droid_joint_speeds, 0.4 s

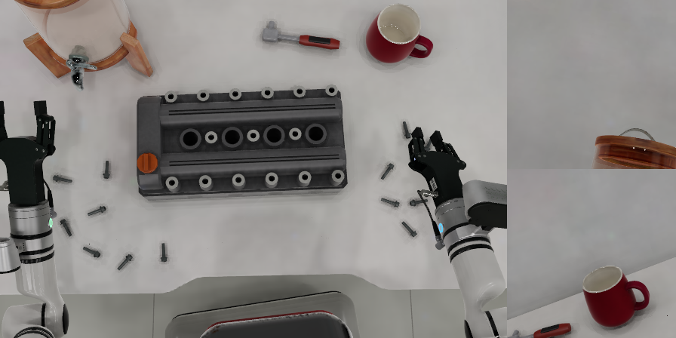R joints -35 113 -113 -105 -3 8 39, 350 -291 130, 89 -1 -46, -17 -93 -32, 29. L joints -11 -118 101 15 -18 89 -26, 424 321 244, 93 -7 37, -16 -96 21, 62. Camera 160 12 972, 20 -2 -98, -10 -99 0

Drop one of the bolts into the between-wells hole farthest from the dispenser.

[0.27, 0.13, 0.00, -0.59, 0.13, 1.55, 0.07, 0.54, 0.00, 0.00, 0.00, 0.00, 0.00, 0.00, 0.00, 0.00]
